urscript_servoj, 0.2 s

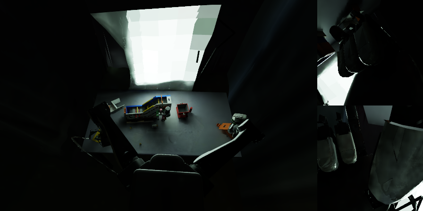R joints -77 -33 61 -106 -32 92, 383 -503 102, 7 10 -99, -82 57 -1, 87, tips 26 127 75, 26 15 83, 27 73 8, 43 70 -3, 56 69 -17. L joints 99 -39 37 -68 -82 46, 307 410 90, 46 -38 -80, 75 65 13, 35, tips 26 -99 80, 27 -38 83, 22 -72 16, 38 -71 6, 54 -70 -5. Camera -198 31 1221, 54 4 -84, 9 -100 2
servoj([-1.3383, -0.5676, 1.0636, -1.8420, -0.5596, 1.6104]) # right
rq_move(21) # right
set_thumb([0.026, 0.127, 0.075]) # right
set_index([0.026, 0.015, 0.083]) # right
set_middle([0.027, 0.073, 0.008]) # right
set_ring([0.043, 0.070, -0.003]) # right
set_little([0.056, 0.069, -0.017]) # right
servoj([1.7304, -0.6889, 0.6383, -1.1928, -1.4299, 0.7975]) # left
rq_move(161) # left
set_thumb([0.026, -0.099, 0.080]) # left
set_index([0.027, -0.038, 0.083]) # left
set_middle([0.022, -0.072, 0.016]) # left
set_ring([0.038, -0.071, 0.006]) # left
set_little([0.054, -0.070, -0.005]) # left

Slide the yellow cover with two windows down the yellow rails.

rq_move(7) # right
set_index([0.027, 0.016, 0.083]) # right
servoj([1.7450, -0.6827, 0.6458, -1.3368, -1.3518, 0.7726]) # left
rq_move(146) # left
set_ring([0.037, -0.071, 0.006]) # left
